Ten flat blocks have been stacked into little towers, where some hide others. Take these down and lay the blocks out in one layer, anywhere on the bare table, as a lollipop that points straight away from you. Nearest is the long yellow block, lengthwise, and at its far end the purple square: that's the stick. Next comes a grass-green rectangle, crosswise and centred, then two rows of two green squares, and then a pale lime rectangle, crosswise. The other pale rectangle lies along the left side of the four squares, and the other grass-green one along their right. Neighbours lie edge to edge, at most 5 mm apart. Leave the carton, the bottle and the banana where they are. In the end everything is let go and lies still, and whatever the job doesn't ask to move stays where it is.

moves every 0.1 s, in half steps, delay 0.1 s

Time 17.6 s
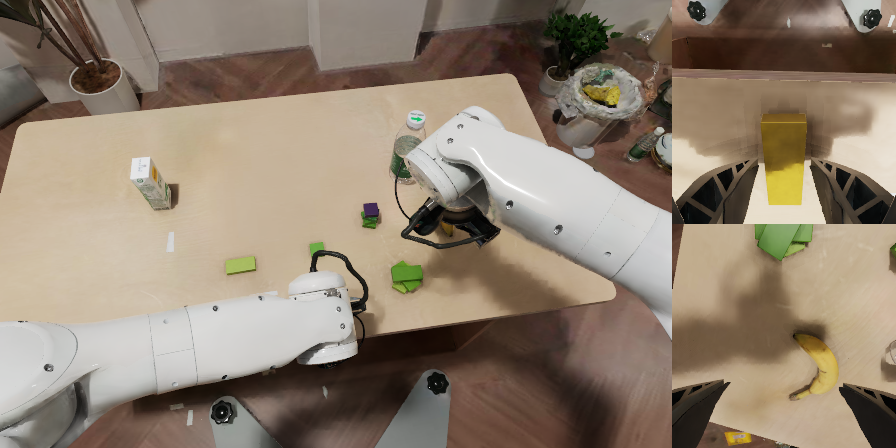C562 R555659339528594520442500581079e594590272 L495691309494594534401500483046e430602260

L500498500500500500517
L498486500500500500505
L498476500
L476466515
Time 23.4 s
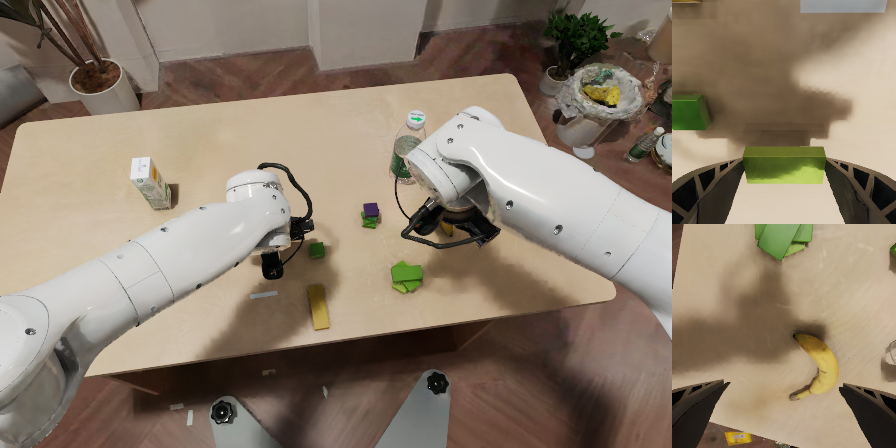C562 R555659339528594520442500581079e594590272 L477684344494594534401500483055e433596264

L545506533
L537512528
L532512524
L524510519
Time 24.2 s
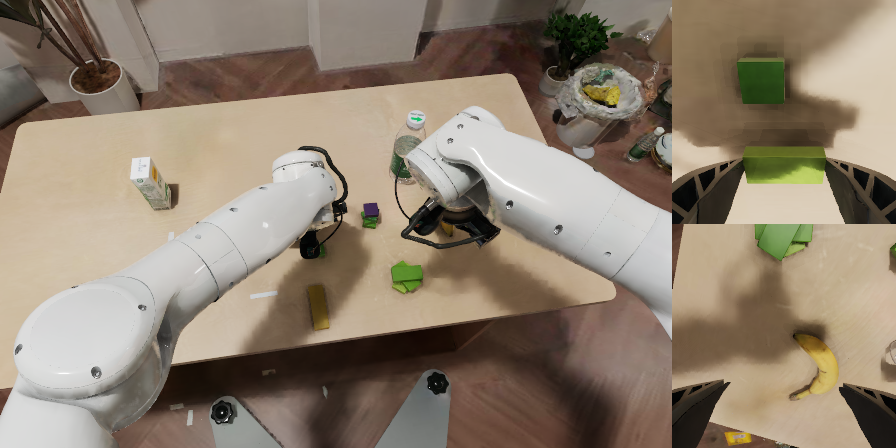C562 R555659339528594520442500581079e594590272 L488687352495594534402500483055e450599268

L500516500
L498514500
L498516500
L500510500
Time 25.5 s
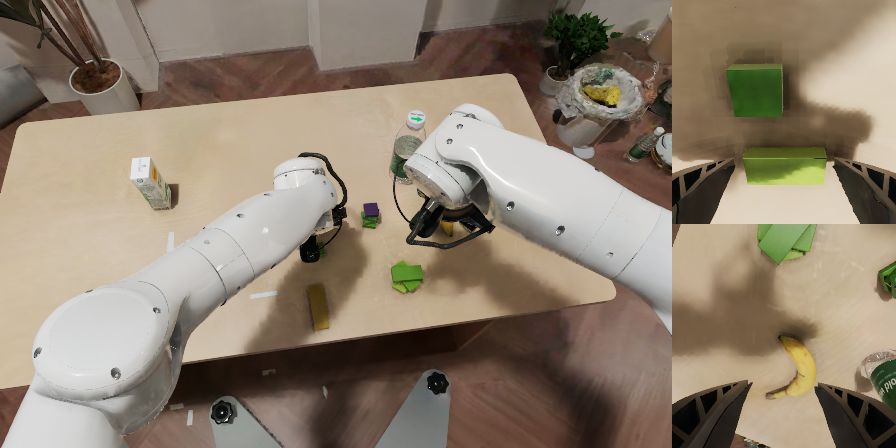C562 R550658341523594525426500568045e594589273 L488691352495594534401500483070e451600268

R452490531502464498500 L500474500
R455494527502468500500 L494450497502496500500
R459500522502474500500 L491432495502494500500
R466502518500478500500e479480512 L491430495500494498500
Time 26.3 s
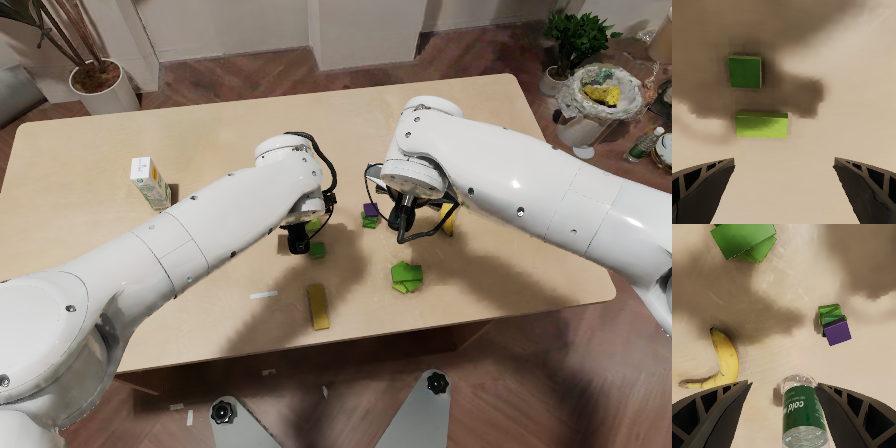C562 R532658350510594533404499529045e584582278 L481671346491594533403499475070e436591266

R464518518500476500500 L458460463500490498500
R466520514500478500500 L454466463500490498500
R470528513500476498500 L456470461502492498500
R470534513500474498500 L450476458502492500500
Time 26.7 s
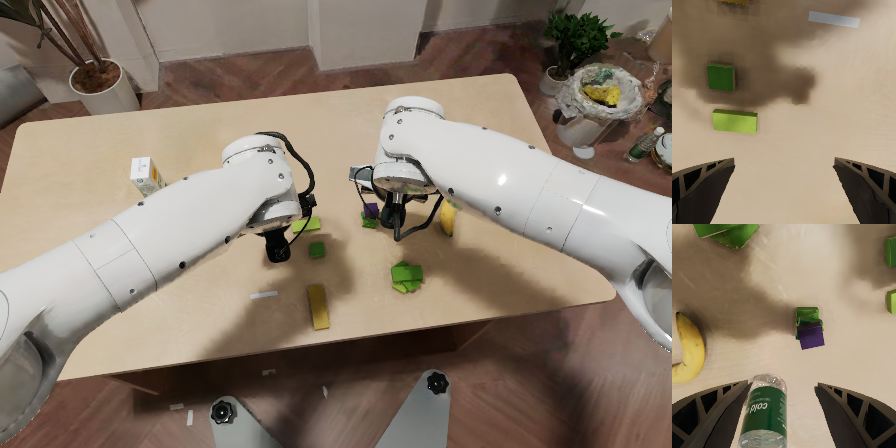C562 R526661353504594534401499515045e581583279 L473665339489594532405500469070e426588262

R473538511498478500500 L453480456500492500500
R477550507498478500500 L453482456500490498500
R483562506500478498500 L449484456500490498500
R488566503498478498500 L448488458500492500500
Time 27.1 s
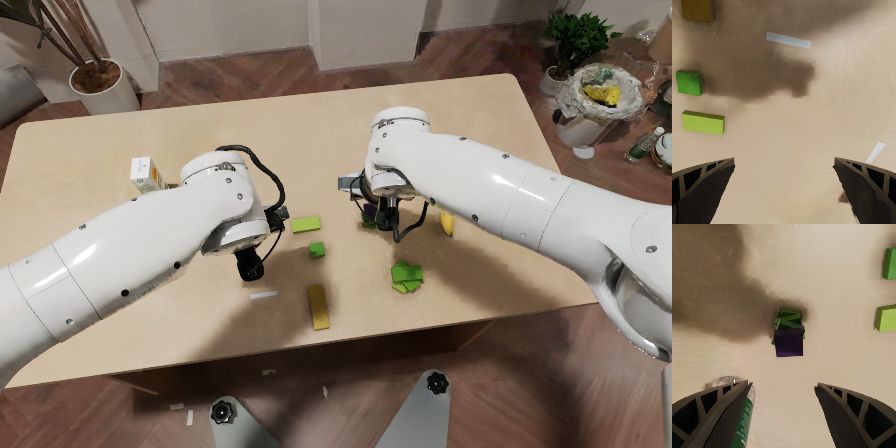C562 R520671357498594535400500495045e576587280 L461662329487594532407500462070e414586254

R494540499498488500500 L451492456500492500500
R500514498 L447494454500490500500
L447496456500490500500e461480457
L449500454500490500500e463480456
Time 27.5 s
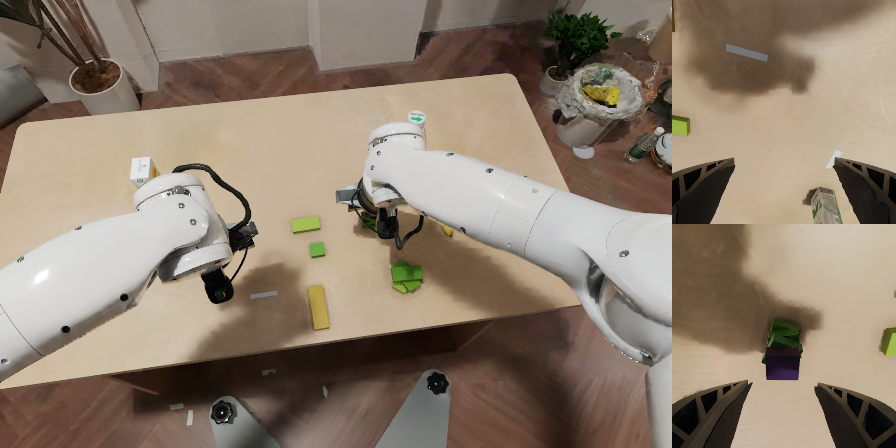C562 R519675357496594534401500490045e574589280 L452660321485594531410500457070e406585246

L449500456500490500500
L452502458500490500500
L469500474500494500500
L476502479500494500500
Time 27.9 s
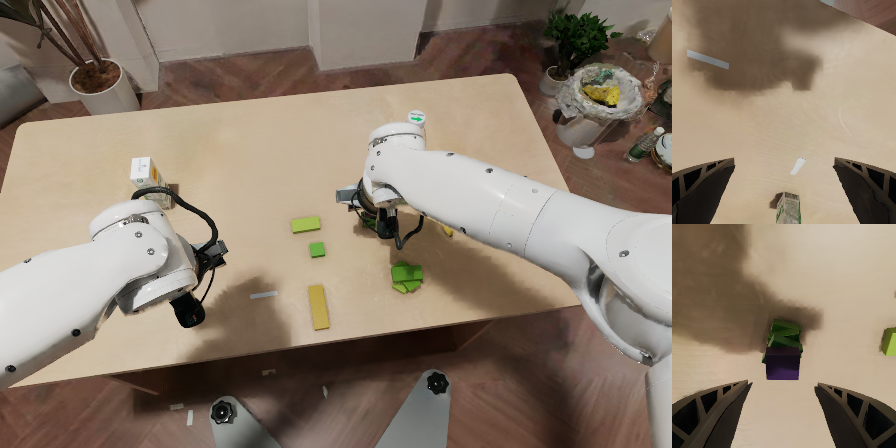C562 R519675357496594534401500490045e574589280 L443661313483594530413500451070e400583238

L476504479500492500500
L476506479500492500500
L480506484500494500500
L483506486
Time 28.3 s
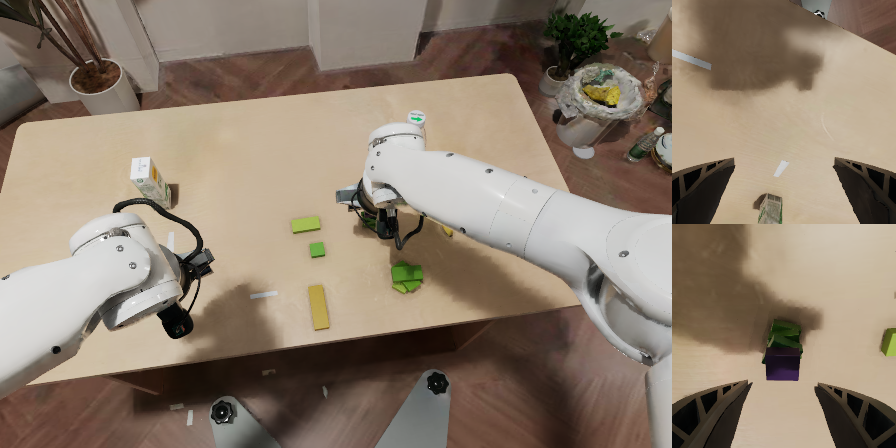C562 R519675356496594534401500490045e574589280 L438661310482594529415500447070e397582234

L487504488500496500500e495486491
L489504489e495486493
L487500490500496500500
L487502490
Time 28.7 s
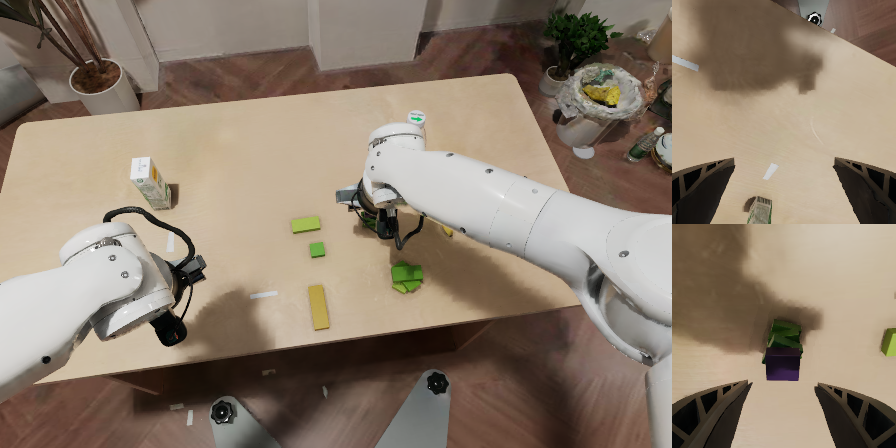C562 R519675356496594534401500490045e574589280 L435662307481594528417500444070e396581232

L491500493500496500500
L496500496
hold
hold
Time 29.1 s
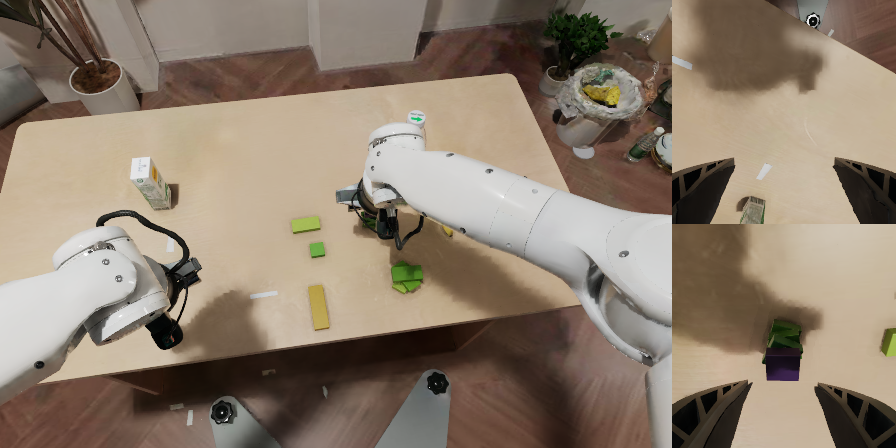C562 R519675356496594534401500490045e574589280 L434662306480594528418500443070e396581231

hold
R500512500
R500520500
R500522498
R498512500
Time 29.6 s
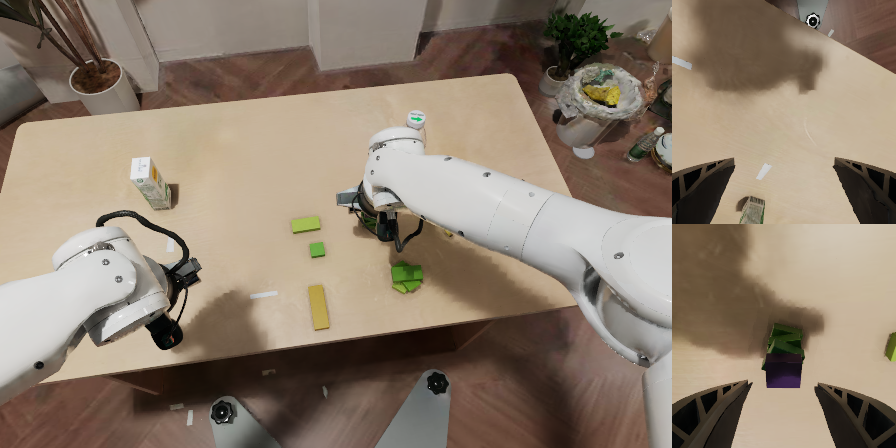C562 R520678356496594534401500490045e574590280 L434662306480594528418500443070e396581231

R500510500
R500512502
R500516500
R498516500
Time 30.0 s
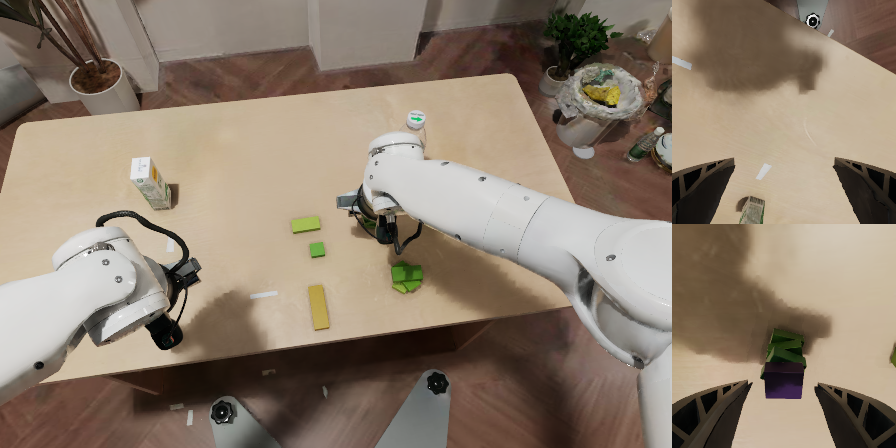C562 R520681357496594534401500490045e573591280 L434662306480594528418500443070e396581231

R498512500
R498506500
hold
hold
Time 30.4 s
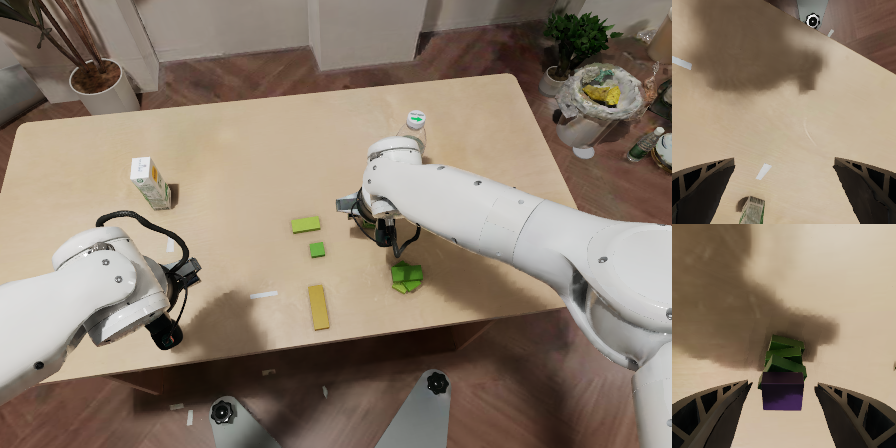C562 R519682356496594534401500490045e573592280 L434662306480594528418500443070e396581231

hold
R500500500500500500473
R500500500500500500473
R500500500500500500484
R500500500500500500492
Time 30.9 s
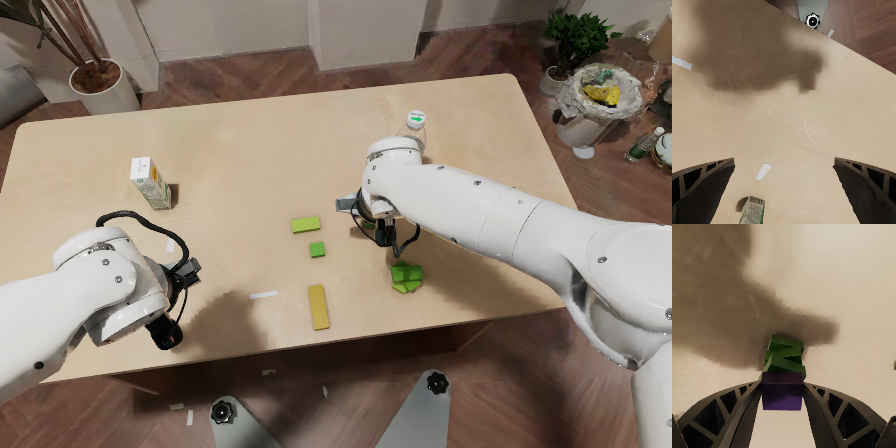C562 R519682356496594534401500490026e573592280 L434662306480594528418500443070e396581231

R500500500500500500492
R500500500500500500492
R500490500
R500482500
R482480478
R463482456500498500490
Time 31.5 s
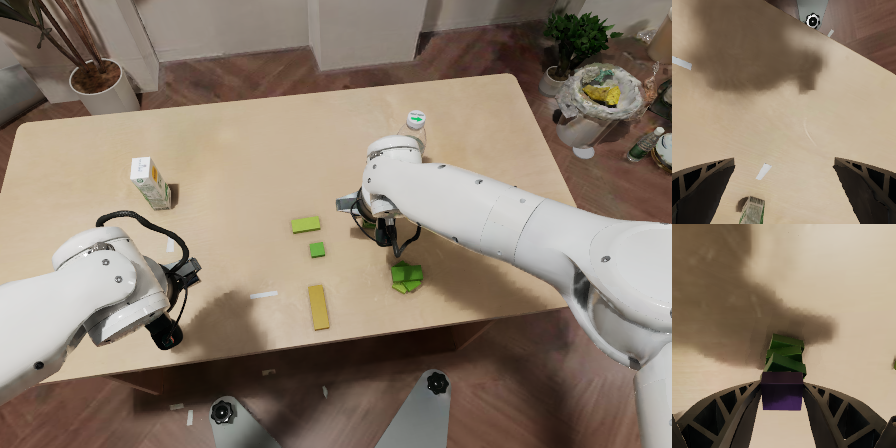C562 R519681355497594534400501491026e573592280 L434662306480594528418500443070e396581231

R448484444500494502490
R450488444
R452492444500496502490
R452496442
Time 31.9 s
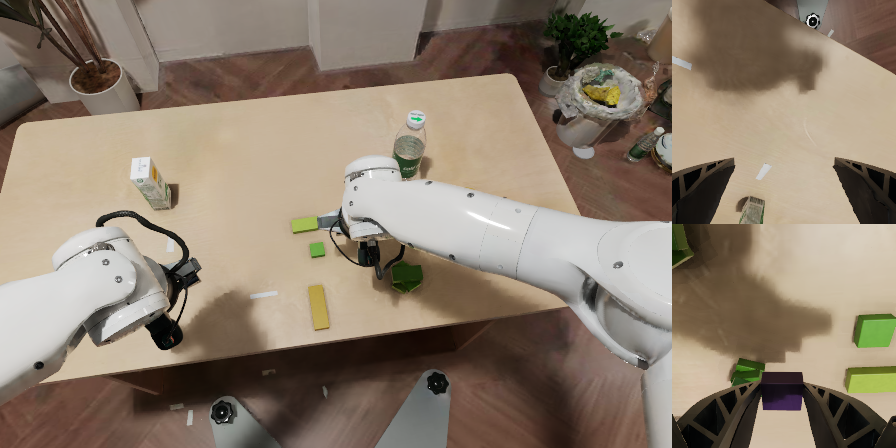C562 R511679345496594535401500488026e574591280 L434662306480594528418500443070e396581231

R468498464
R466504462498496500490
R461506453
R452508442498494502490
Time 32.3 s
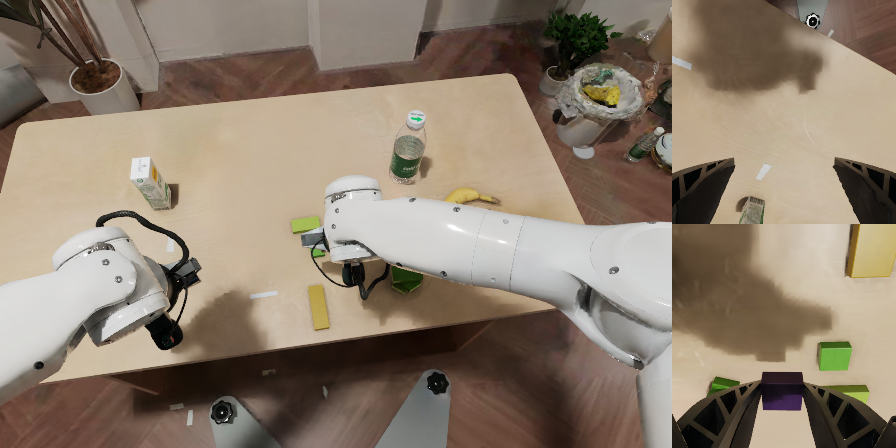C562 R504679337496594535401501487026e573592280 L434662306480594528418500443070e396581231

R469508458e494516497
R479514471e492520497
R479518475
R479518475500498500490
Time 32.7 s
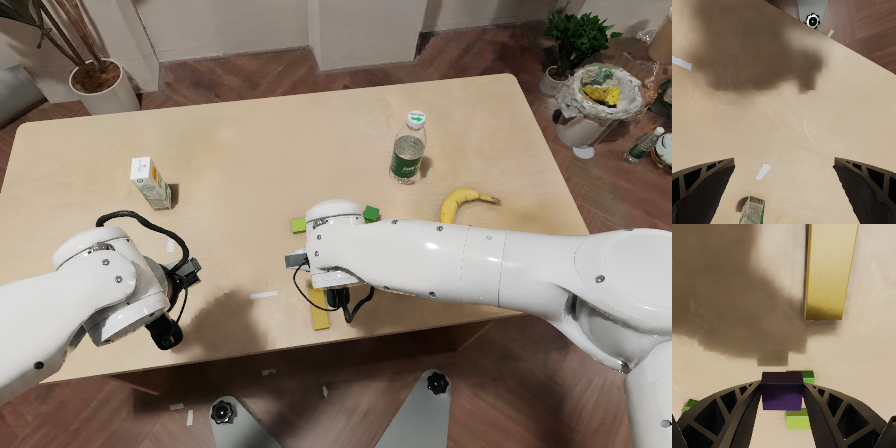C562 R498681329495594534401500485026e571594280 L434662306480594528418500443070e396581231

R484514480
R490514483
R492512485500498500490
R491510487
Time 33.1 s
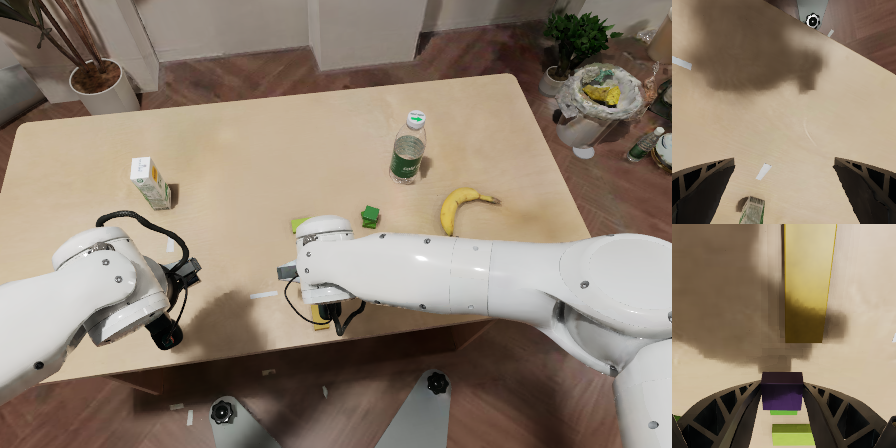C562 R495684326494594534401500484026e569596280 L434662306480594528418500443070e396581231

R491508487
R491508489
R493508489498498500490
R497504494
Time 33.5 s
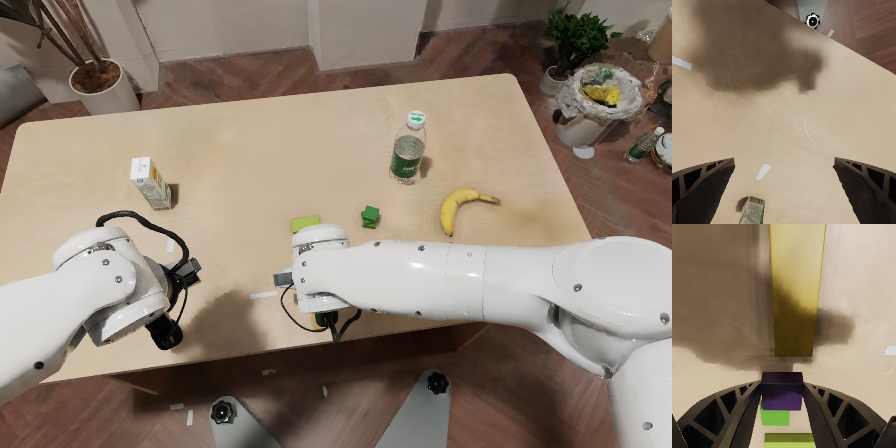C562 R493686324494594534401500483026e568597279 L434662306480594528418500443070e396581231

hold
hold
hold
R494504499
R490508499
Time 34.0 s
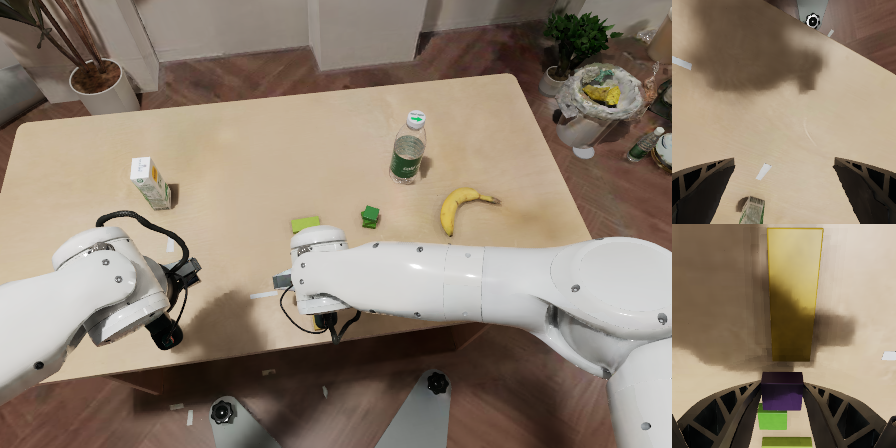C562 R493686324494594534401500483026e568598279 L434662306480594528418500443070e396581231

R490508499
R496510500
R500512500
R500516498
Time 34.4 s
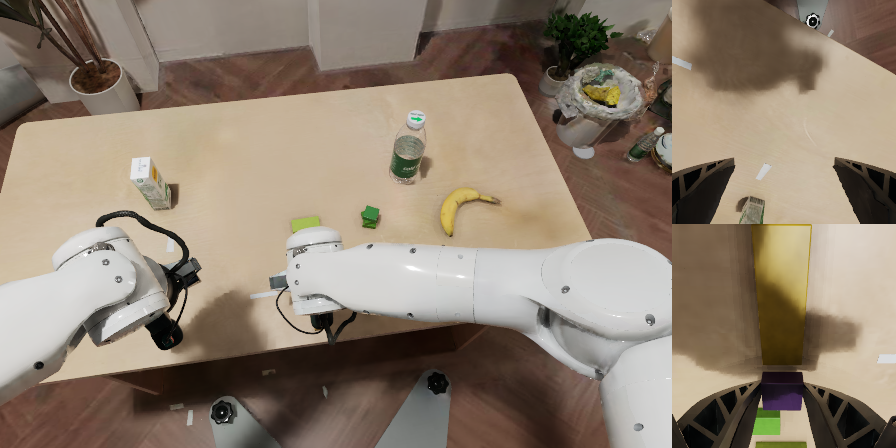C562 R492688324494594533401499483026e566599279 L434662306480594528418500443070e396581231

R500516500
R500516500
R502508500
hold
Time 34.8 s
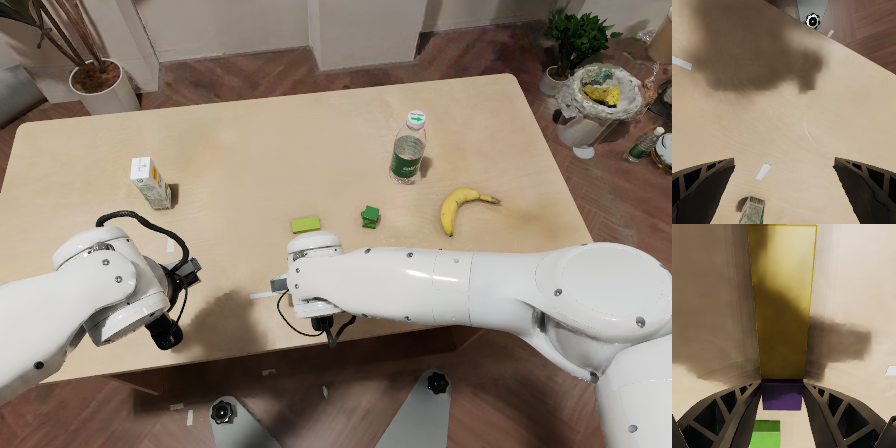C562 R492691323494594533401500483026e565600279 L434662306480594528418500443070e396581231

hold
hold
R500500502502500500519
R500500502502498500519
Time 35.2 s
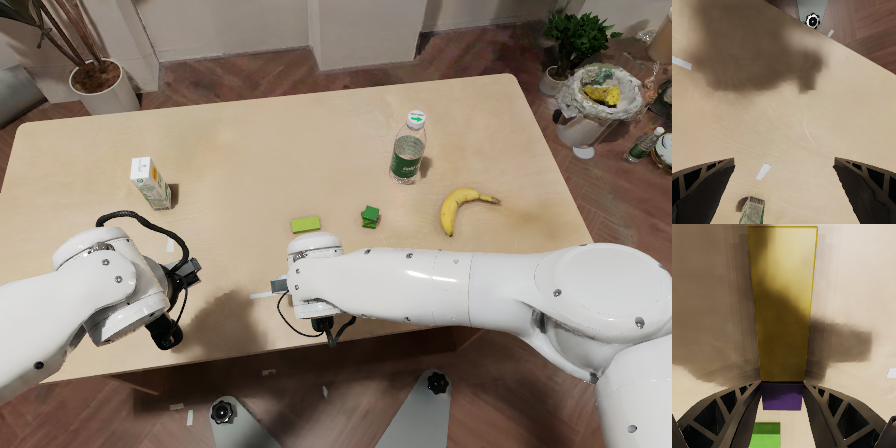C562 R492691324494594534401500483028e565600279 L434662306480594528418500443070e396581231

R500500498500498500513
hold
R500486500
R500474500
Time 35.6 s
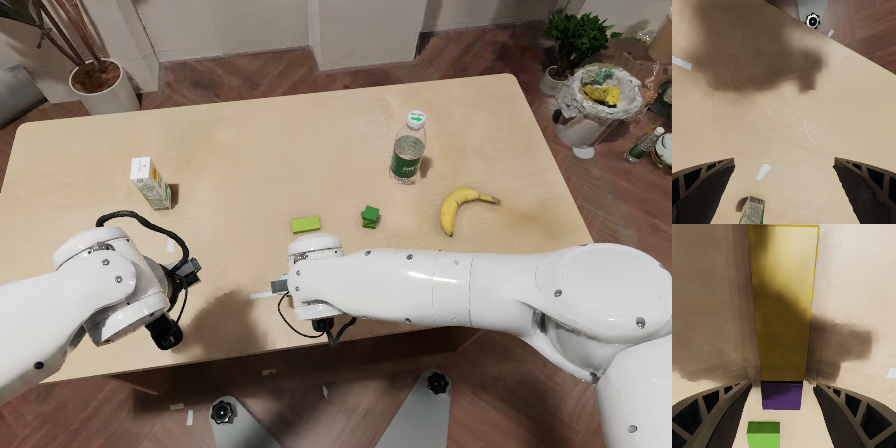C562 R492691323494594533402500482043e566599279 L434662306480594528418500443070e396581231

R514452522500512500500
R529436542500524500500
R540446559504524502500
R545466564504522502500
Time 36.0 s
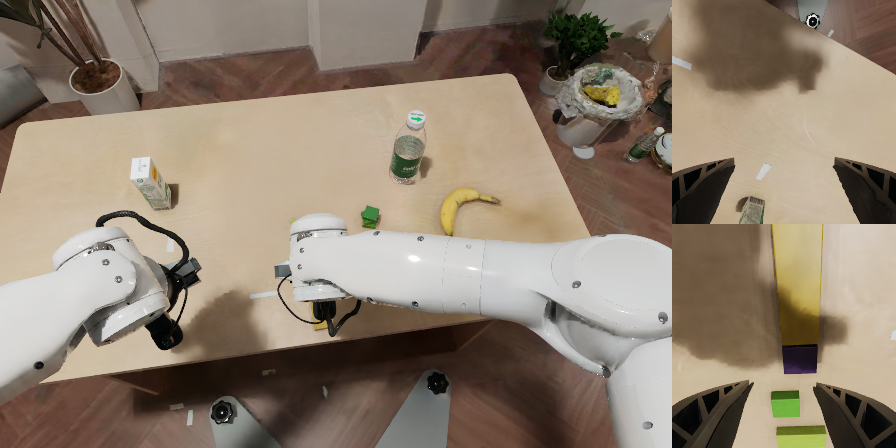C562 R496682327498594533400500492043e568597280 L434662306480594528418500443070e396581231

R541482551502518500500
R538484553502518500500
R542488555500518500500
R542490551500518500500
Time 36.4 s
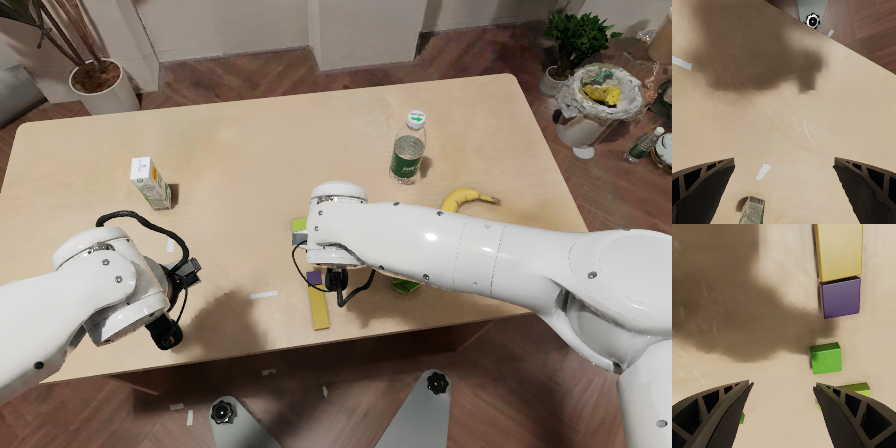C562 R506679339503594534400500507043e570595280 L434662306480594528418500443070e396581231

R539494551502518500500
R537498548502516500500
R531498542500514502500
R521498529500510502500
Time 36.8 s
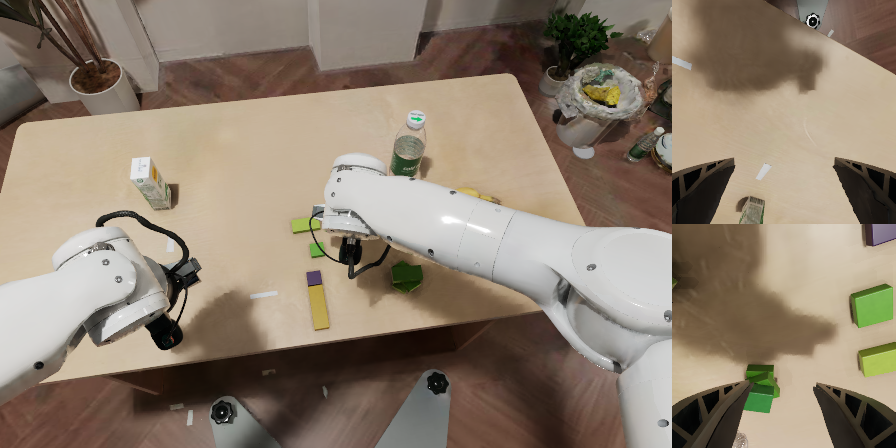C562 R513679347506594534402500517043e569594280 L434662306480594528418500443070e396581231

R515500524500510500500
R512504519500510500500
R512504517500510500500
R511504513500508502500
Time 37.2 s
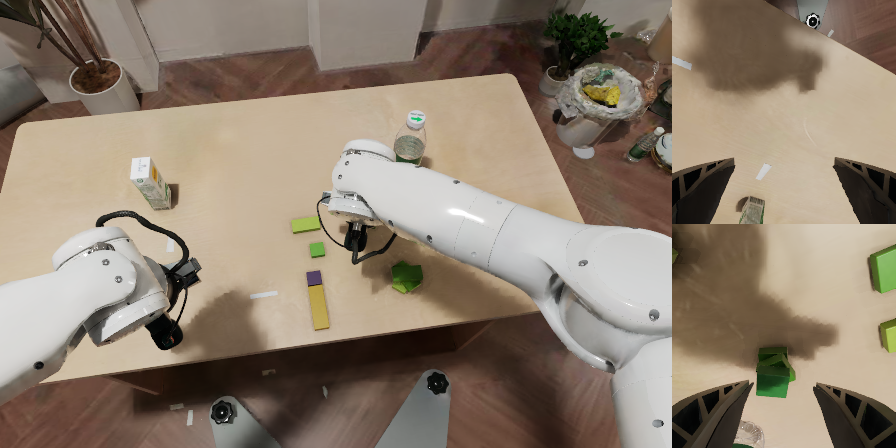C562 R517679352509594533403500524043e568595280 L434662306480594528418500443070e396581231

R507502513500506502500
R507502511500506500500
R505502511500506500500
R505504511500506502500
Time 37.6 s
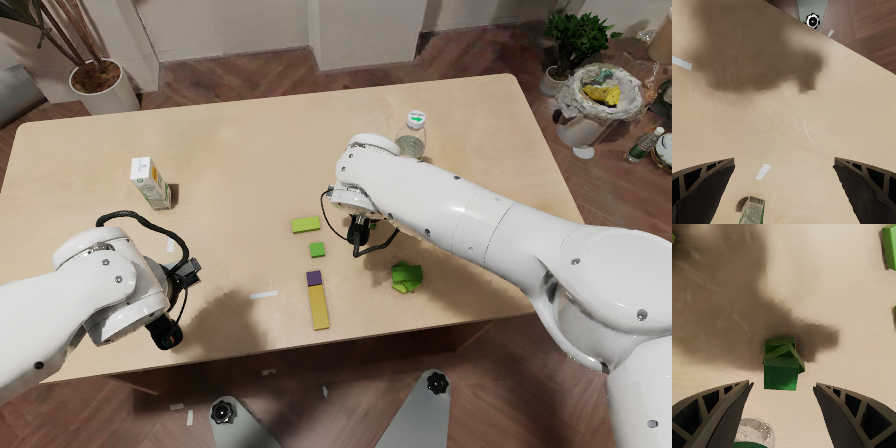C562 R519679355511594533404500529043e566595280 L434662306480594528418500443070e396581231

R503502508
hold
hold
hold
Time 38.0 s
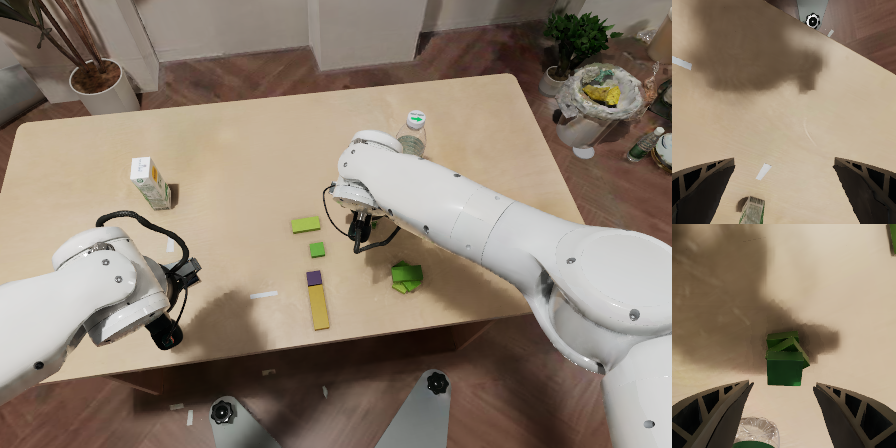C562 R520680356511594533405500531043e565595280 L434662306480594528418500443070e396581231

hold
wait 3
R500508500500504500500
R500516500
R500518498500504500500
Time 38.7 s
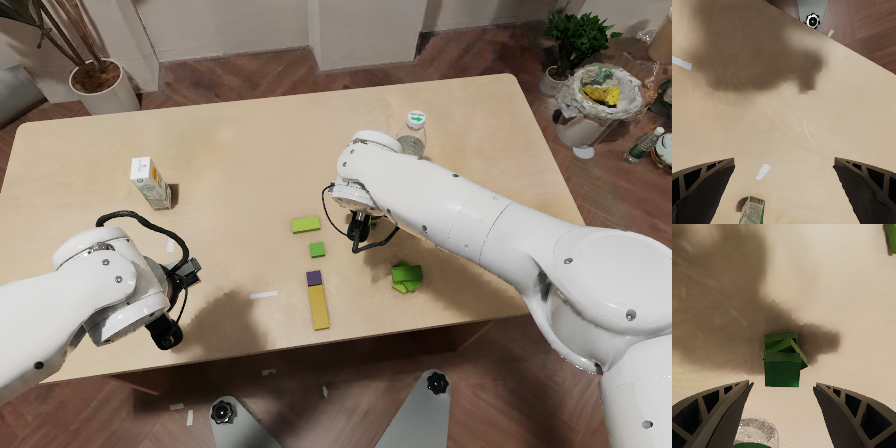C562 R519681356510594532405499533043e565596280 L434662306480594528418500443070e396581231

R502516500
R502516500
R502516500
R502514500
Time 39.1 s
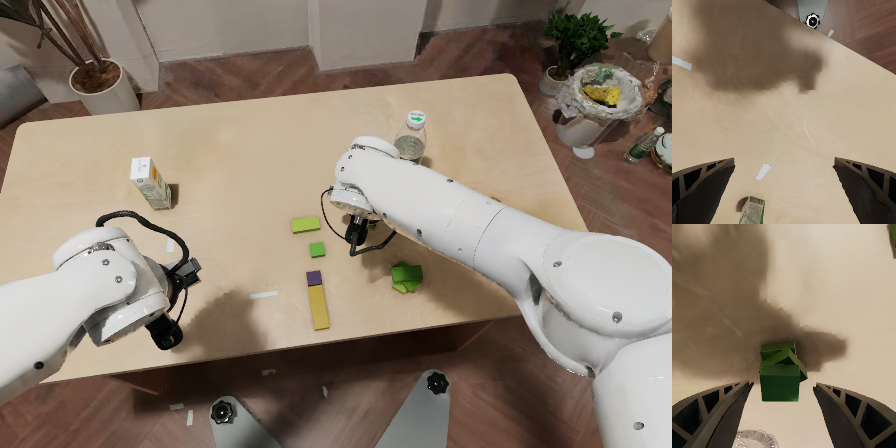C562 R519684356510594532406499534043e563597280 L434662306480594528418500443070e396581231

R504508500
R504504500
hold
hold
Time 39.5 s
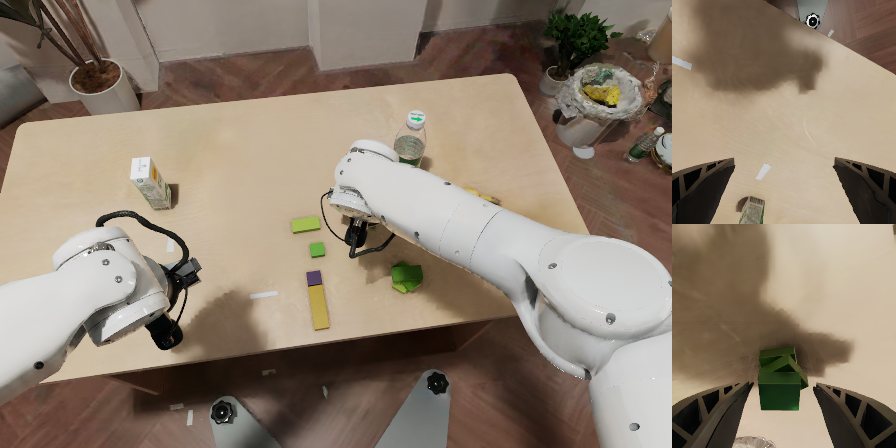C562 R519685356510594532406499534043e563598280 L434662306480594528418500443070e396581231

R502500500500500498474
R502500500500500498474
R502500500500500498485
R502500500500500498492
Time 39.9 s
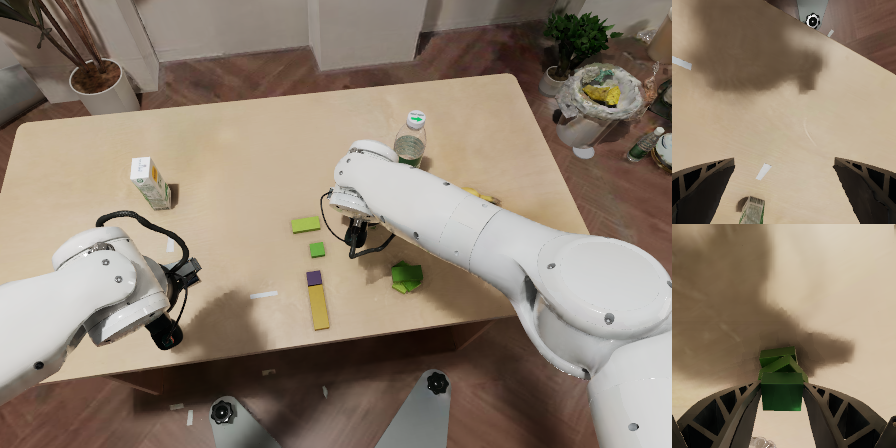C562 R519685356511594532406499534026e563598280 L434662306480594528418500443070e396581231

R502500500500500500492
R502500500500500500492
R502490500
R500482500
R471476493500486500490
R441474485502472502490
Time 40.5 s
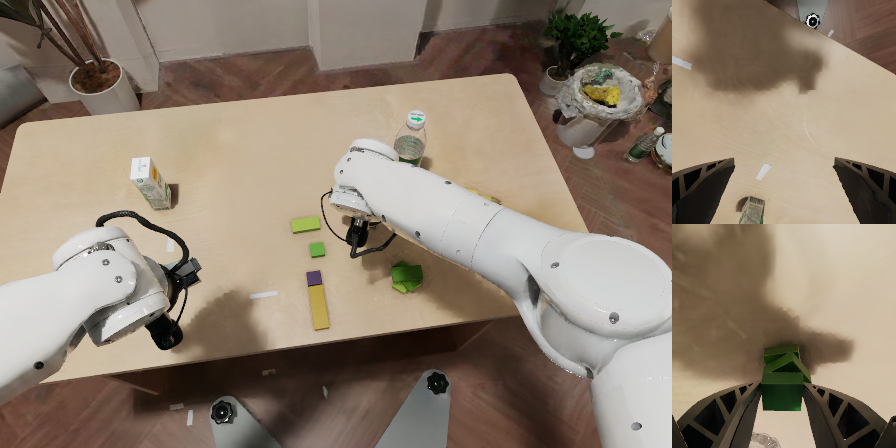C562 R519684355511594532405501532026e563597280 L434662306480594528418500443070e396581231

R453480489502476502490
R451490486500480500490
R441494485500480500490
R426494479500476502490
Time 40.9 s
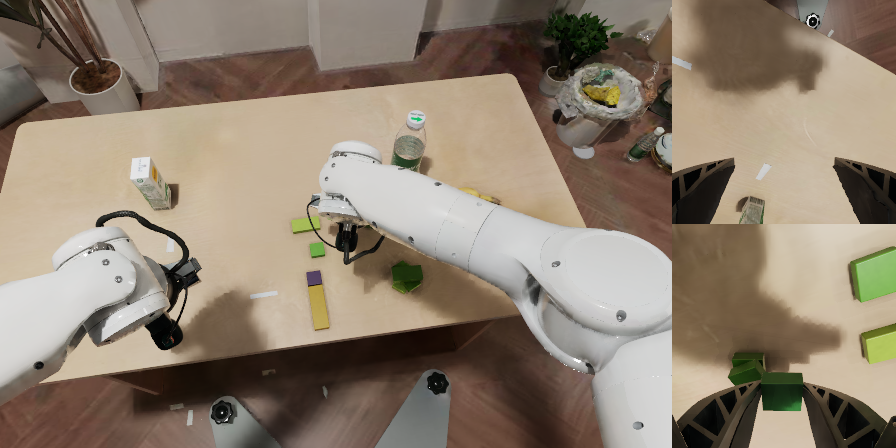C562 R509681352506594533401500517026e562596280 L434662306480594528418500443070e396581231

R428498480502476500490
R430502478502476500490
R436504479500478502490
R457504487500486500490
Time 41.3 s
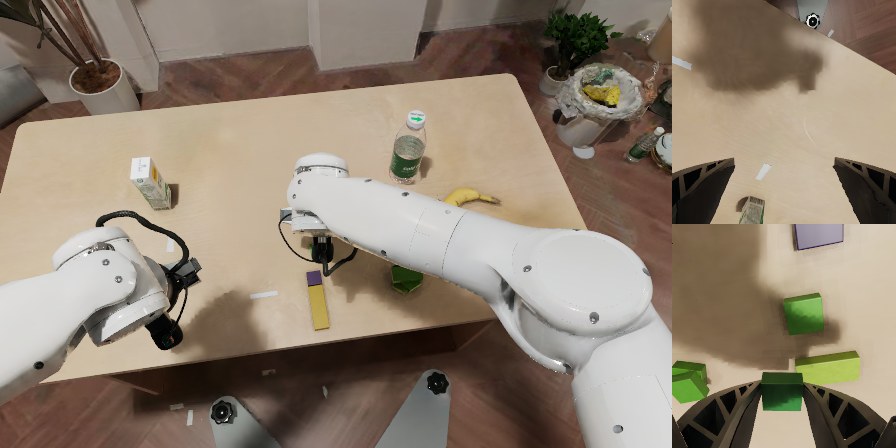C562 R494681348499594534400500498026e556596280 L434662306480594528418500443070e396581231

R469510490500488500490
R471516489500488500490
R477518489500488500490
R479514492498490500490
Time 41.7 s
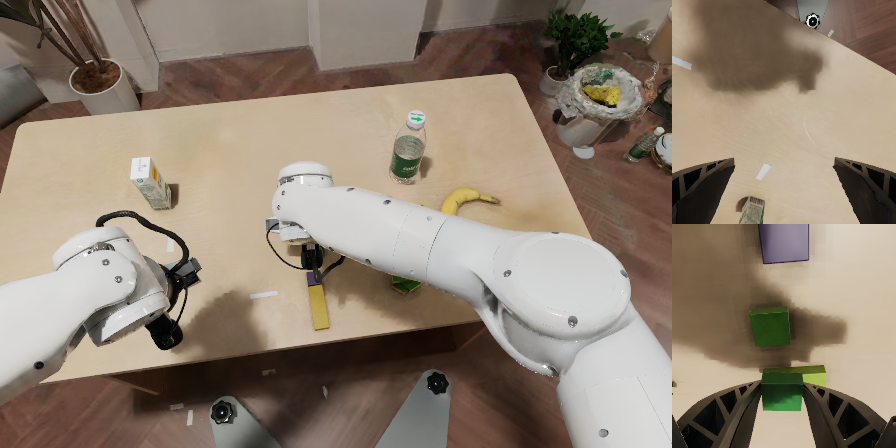C562 R489684346496594535401500490026e552597280 L434662306480594528418500443070e396581231

R485512494498492500490
R485510494500494500490
R487510494500494500490
R487508494500494502490
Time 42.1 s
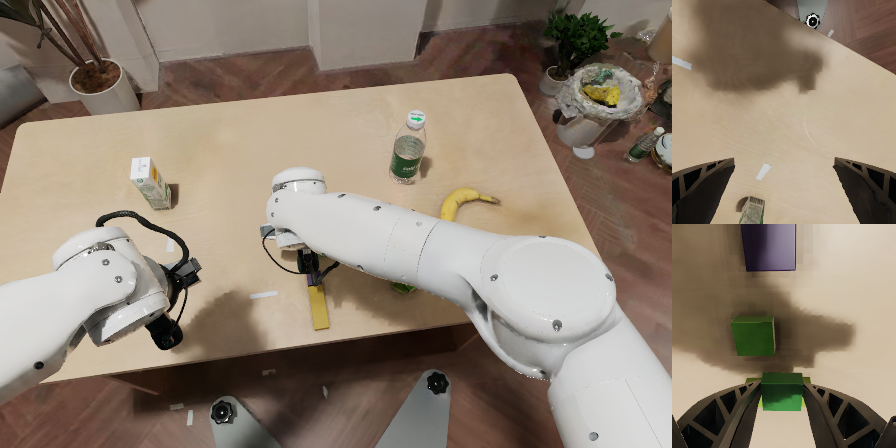C562 R487685345495594534401500486026e550598279 L434662306480594528418500443070e396581231

R487508494500494502490
R491506495
R494504495
hold
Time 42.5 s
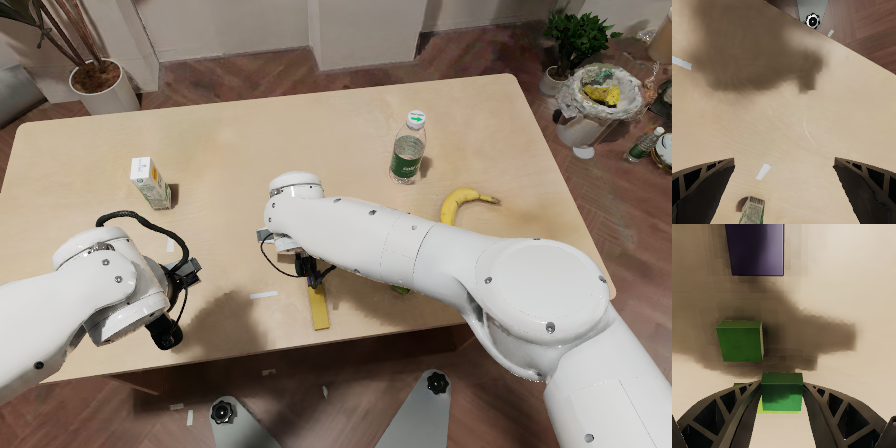C562 R485687345494594534401500483026e549598279 L434662306480594528418500443070e396581231

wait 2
R498506500
R498512500
R500516500
R498516498
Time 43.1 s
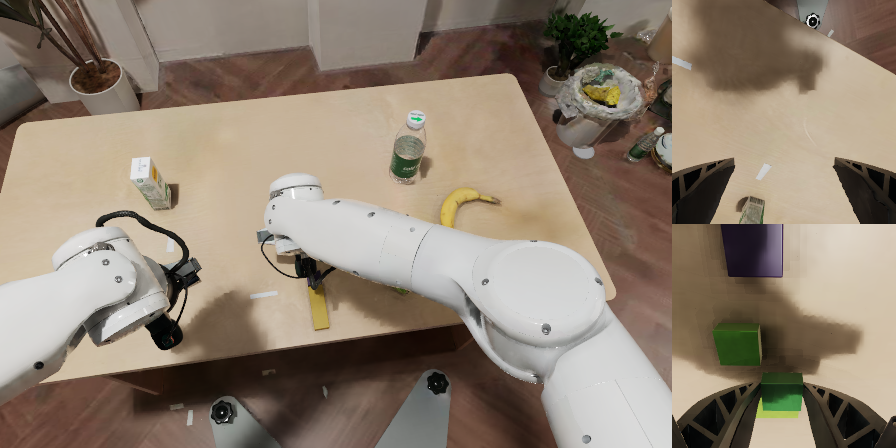C562 R485688345493594534402499483026e549599279 L434662306480594528418500443070e396581231

R498516498
R498512498
R500506500
hold
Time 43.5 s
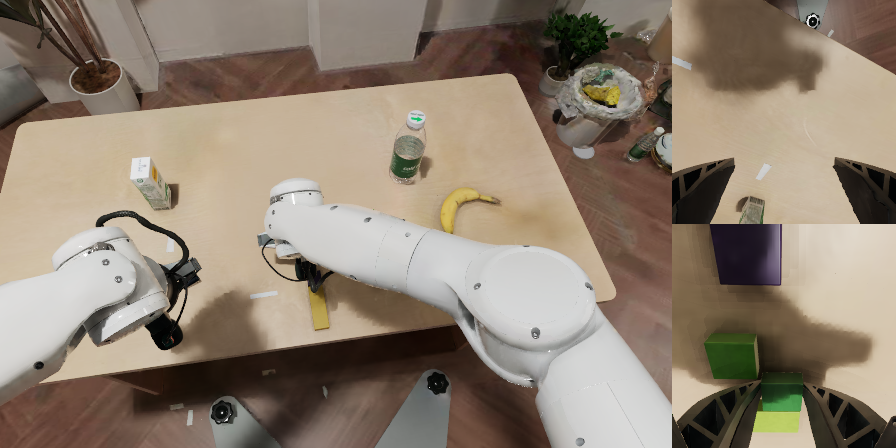C562 R485691345494594534402499483026e548600278 L434662306480594528418500443070e396581231

hold
hold
hold
R500498500500498500519
R500498500500500500519
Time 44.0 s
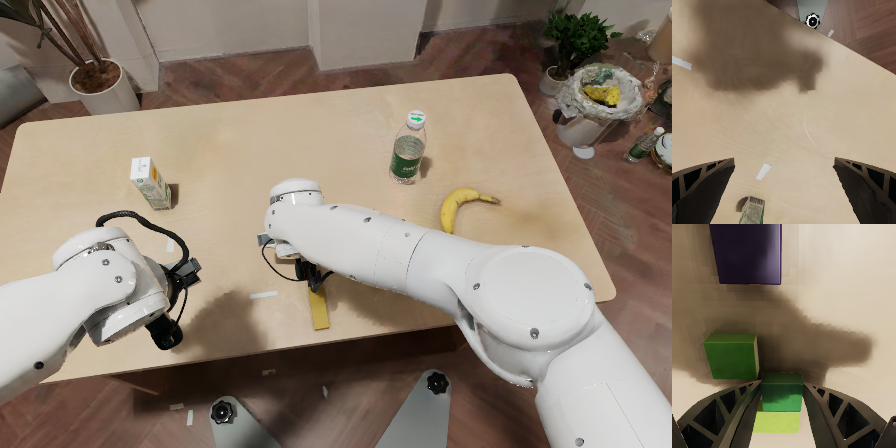C562 R484691345493594534402499482031e548600278 L434662306480594528418500443070e396581231

R500498500500500500513
hold
R500486500
R500474500
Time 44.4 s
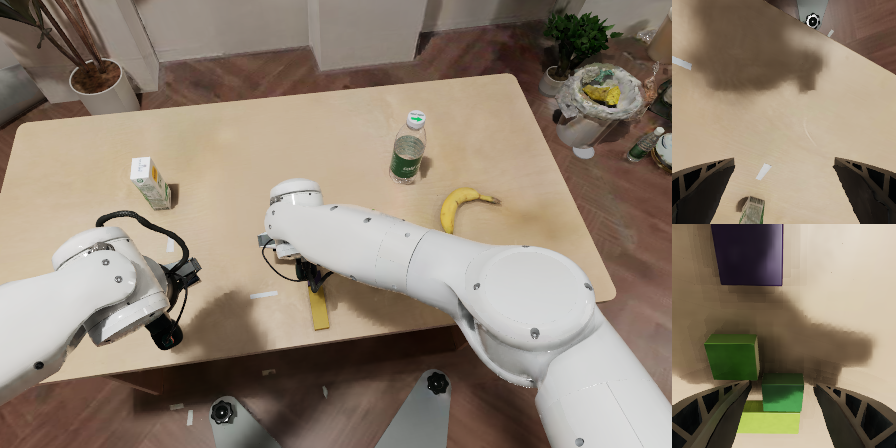C562 R485690344494594533402500482044e549599279 L434662306480594528418500443070e396581231

R527456511500498500500
R554446522500496500500
R575456531502496500500
R573474528
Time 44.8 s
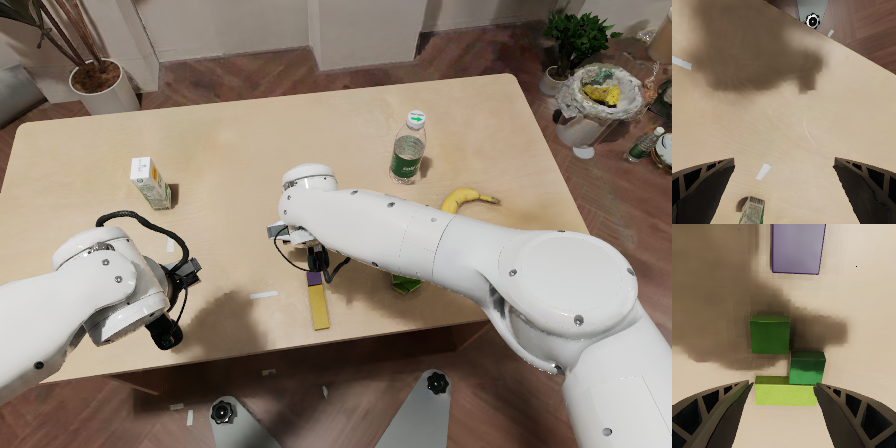C562 R491683346493594533402500480044e556596280 L434662306480594528418500443070e396581231

R564488523500498500500
R564494523500496498500
R564496523
R562498521502498500500
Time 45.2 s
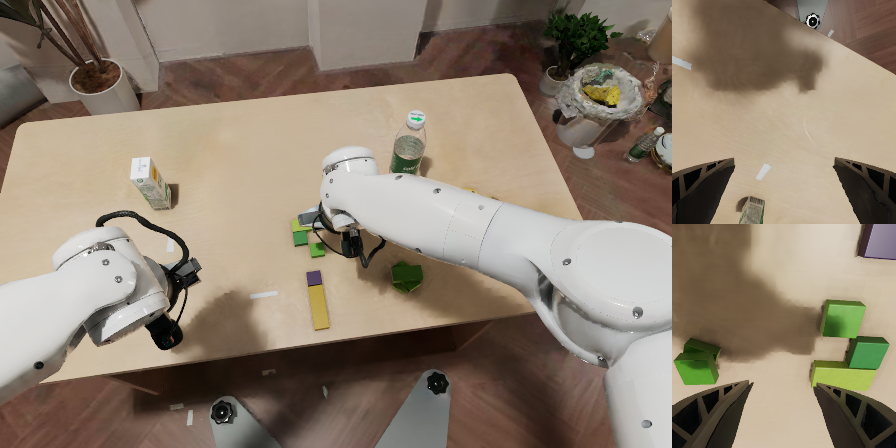C562 R504681351492594533403500477044e566593281 L434662306480594528418500443070e396581231

R539498512
R531502510
R527504509500496500500
R531504510
